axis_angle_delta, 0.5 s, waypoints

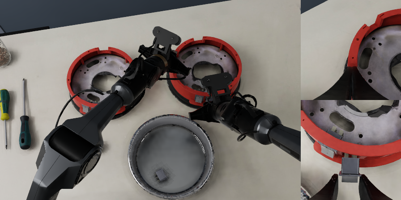R 336 -197 63, 45 5 -89, 7 -100 -2, 24. L 523 -112 85, 62 -48 -62, -62 -78 -1, 0. Camera 14 -12 852, 43 -1 -90, -12 -99 -4

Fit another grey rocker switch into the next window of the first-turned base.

right position: 0.3 -0.5 -0.3; rotation: 0.01 0.64 -0.77 0.7; gripper: 0.0
left position: -0.1 0.1 -0.3; rotation: 0.74 0.66 -0.15 1.3
